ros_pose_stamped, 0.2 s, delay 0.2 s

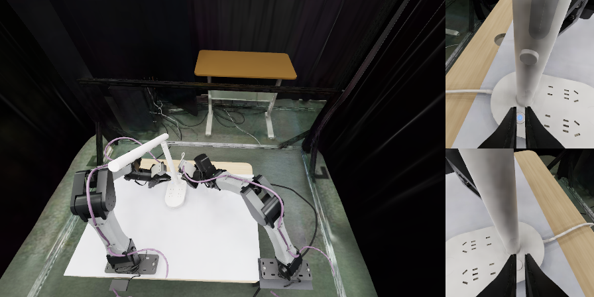R 367 154 93, 22 80 -56, 96 -27 -1, 7. L 363 232 83, 19 -80 -56, -97 -25 3, 7. Camera -87 -34 904, 62 0 -78, 3 -100 3
right_pose: {position: {x: 0.3669, y: 0.1540, z: 0.0928}, orientation: {x: -0.705, y: -0.530, z: -0.373, w: 0.288}}
right_gripper: {position: 0.0074}
left_pose: {position: {x: 0.3627, y: 0.2319, z: 0.0832}, orientation: {x: 0.703, y: -0.536, z: 0.361, w: 0.295}}
left_gripper: {position: 0.0073}

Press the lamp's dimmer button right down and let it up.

right_pose: {position: {x: 0.3640, y: 0.1606, z: 0.0750}, orientation: {x: -0.700, y: -0.538, z: -0.369, w: 0.291}}
right_gripper: {position: 0.0070}
left_pose: {position: {x: 0.3627, y: 0.2319, z: 0.0838}, orientation: {x: 0.704, y: -0.536, z: 0.361, w: 0.296}}
left_gripper: {position: 0.0072}
